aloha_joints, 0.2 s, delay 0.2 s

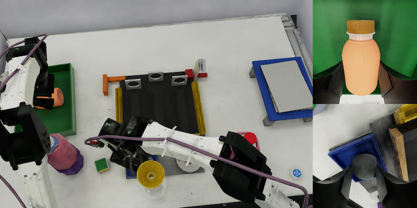R joints 60 133 109 -57 -1 -3, 229 85 28, 7 15 -99, 90 -44 0, 47. L joints 6 142 128 -74 -22 -87, 476 389 38, -3 38 -92, 100 5 -1, 61. Camera 5 46 888, 43 -3 -90, -10 -99 -2
[0.102, 2.487, 2.227, -1.298, -0.392, -1.514, 0.70, 1.047, 2.324, 1.902, -0.990, -0.025, -0.057, 0.54]

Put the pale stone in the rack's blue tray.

[0.102, 2.483, 2.227, -1.298, -0.392, -1.514, 0.23, 1.048, 2.319, 1.905, -0.988, -0.026, -0.057, 0.03]
